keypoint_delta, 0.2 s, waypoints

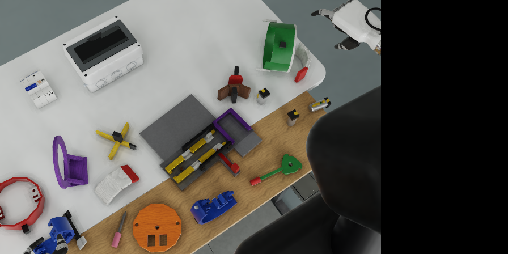R 334 909 683, -67 74 -5, -66 -56 51, 92, tips -118 90 152, -124 198 155, -106 114 121, -122 112 104, -143 110 95. L -314 1005 192, -1 14 99, -91 40 -6, 41, tips 48 106 187, 51 182 197, 52 125 145, 71 130 131, 93 133 126. Camera 1173, 0 91 42, 100 0 0

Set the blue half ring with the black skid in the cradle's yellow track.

R500500500500500501500500500 L523529490480497494459481505
